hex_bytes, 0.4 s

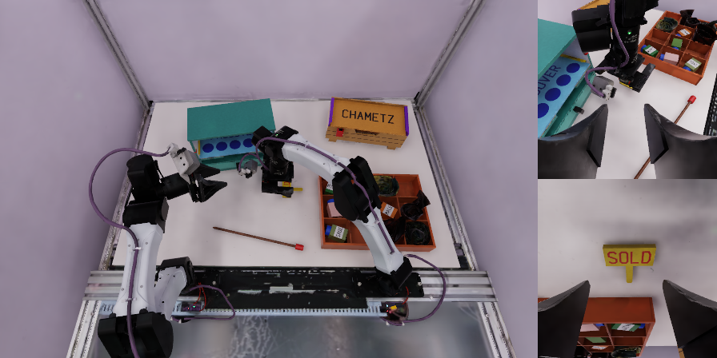R 40 897 485, -6 100 0, 3 0 100, 88. L -152 692 396, 87 14 47, 48 -1 -88, 43. Camera 954, -2 87 49, 100 2 0

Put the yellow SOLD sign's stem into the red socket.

7F3814924800800800050800800800800800800838
